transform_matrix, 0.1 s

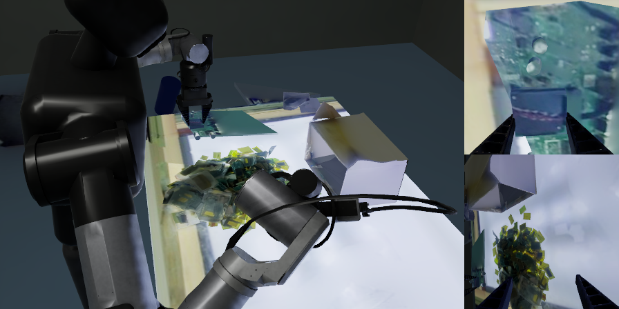R 368 -218 277, 49 55 -67, -11 -73 -68, 62. L 277 510 57, -2 -1 -100, 100 -2 -2, 50. Camera 72 -758 895, 20 77 -61, 97 -26 0
right matrix: 0.863 -0.112 0.493 0.368 -0.410 -0.725 0.553 -0.218 0.296 -0.679 -0.672 0.277; gripper: 0.062
left matrix: 0.017 1.000 -0.022 0.277 1.000 -0.017 -0.010 0.510 -0.011 -0.022 -1.000 0.057; gripper: 0.050

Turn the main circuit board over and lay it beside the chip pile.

right matrix: 0.858 -0.128 0.498 0.366 -0.444 -0.673 0.592 -0.216 0.259 -0.728 -0.634 0.278; gripper: 0.055
left matrix: -0.016 0.999 -0.040 0.280 0.996 0.013 -0.086 0.504 -0.086 -0.042 -0.995 0.095; gripper: 0.008
